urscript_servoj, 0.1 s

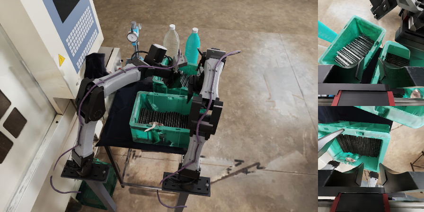R joints -8 103 106 -90 -16 -8, 300 -228 206, 9 27 -96, 2 -96 -27, 51. L joints -36 115 105 -24 28 22, 410 -153 215, 32 -81 -49, -94 -32 -7, 46. Camera -326 -149 956, 61 8 -79, 13 -99 0
servoj([-0.1351, 1.7918, 1.8520, -1.5760, -0.2804, -0.1360]) # right
rq_move(104) # right
servoj([-0.6262, 2.0111, 1.8355, -0.4194, 0.4875, 0.3916]) # left
rq_move(121) # left

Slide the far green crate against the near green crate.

servoj([-0.0588, 1.9112, 2.0144, -1.5008, -0.0978, 0.0100]) # right
rq_move(101) # right
servoj([-0.5773, 2.0457, 1.9026, -0.4712, 0.3600, 0.2032]) # left
rq_move(120) # left
